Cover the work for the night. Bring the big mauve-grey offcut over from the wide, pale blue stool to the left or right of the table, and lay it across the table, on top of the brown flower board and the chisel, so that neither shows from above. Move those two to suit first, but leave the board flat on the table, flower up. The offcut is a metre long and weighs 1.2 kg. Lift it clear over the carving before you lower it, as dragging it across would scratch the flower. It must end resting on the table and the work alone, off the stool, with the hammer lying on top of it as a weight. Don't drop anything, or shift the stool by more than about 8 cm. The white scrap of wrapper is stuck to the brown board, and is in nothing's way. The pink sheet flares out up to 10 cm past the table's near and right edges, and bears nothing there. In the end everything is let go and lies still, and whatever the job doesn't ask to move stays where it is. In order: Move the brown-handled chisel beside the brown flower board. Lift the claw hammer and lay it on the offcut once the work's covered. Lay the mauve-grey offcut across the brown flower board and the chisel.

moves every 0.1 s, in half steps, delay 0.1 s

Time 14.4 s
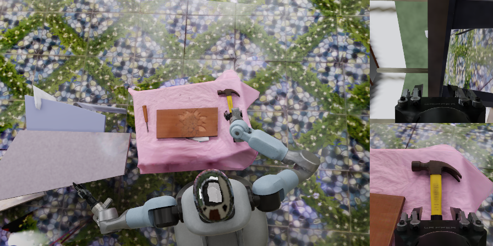C575 R523954383493582557599500512056e605896292 L287971281428501569501600500050e372885228

R499534508e508478524 L442488540
R504520511 L459490533
R501512506 L473492524
R499504504500500500460 L486496510500500500460
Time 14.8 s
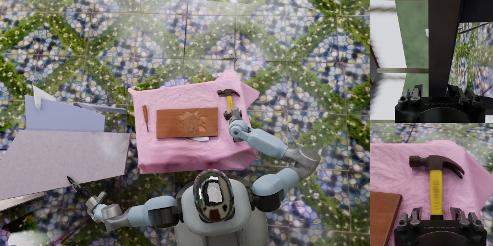C575 R523960384493582557599500512056e606894295 L277970290428500569500600500050e375891231

R498500502500500502460e502490511 L495496503500500500460
R496498501500500502460e504490509 L498496500500500500461
R499498504500500500475 L500500500500500500478
R497498504502500500477 L500500500500500500478
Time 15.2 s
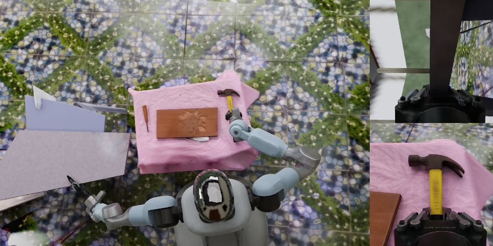C575 R523961384493582556599500512024e606893296 L276970291428500569500600500023e376892232

R500498502502500500477 L500500500500500500478
R500498502500500500477
R500488502 L500492500
R500478502 L500486500
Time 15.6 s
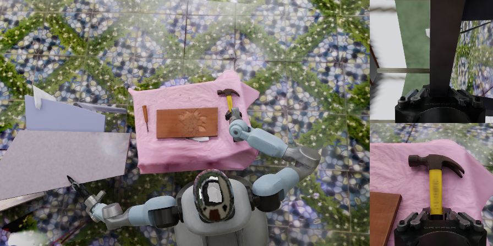C575 R523961384493582556599500512024e606892296 L276970292428500569500600500023e375891232

R500452502 L500468498
R499428508e516464525 L498452498502500498490
R496412511506492501490e525448529 L496434499
R496412509504486501490 L496420501504500501490
